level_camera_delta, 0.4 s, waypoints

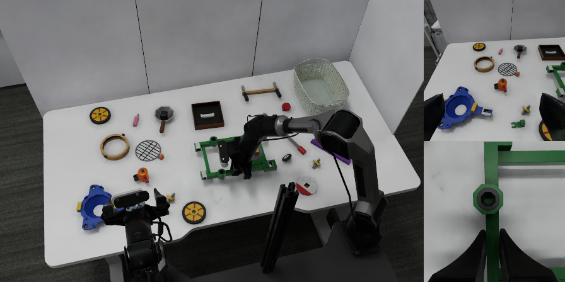R 74 1182 733, -26 96 -6, -19 1 98, 12. L -193 966 521, -23 45 86, 97 6 23, 100. Camera 1231, 0 81 58, 100 0 0

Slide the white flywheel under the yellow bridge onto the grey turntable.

R499485501501499499488
